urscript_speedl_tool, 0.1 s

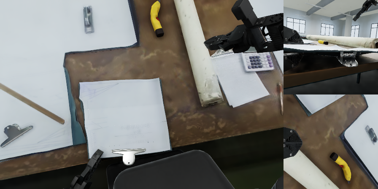R 256 625 402, -51 79 34, 57 1 82, 0. L -173 817 0, 47 11 87, 3 99 -14, 20. Camera 859, 0 95 30, 100 0 0

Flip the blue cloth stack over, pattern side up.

speedl(in_tool([0.000, 0.000, 0.000, 0.00, 0.00, 0.00]), a=5) # right
rq_move(255) # right
speedl(in_tool([-0.020, -0.088, -0.109, 0.00, 0.00, 0.00]), a=5) # left
rq_move(204) # left
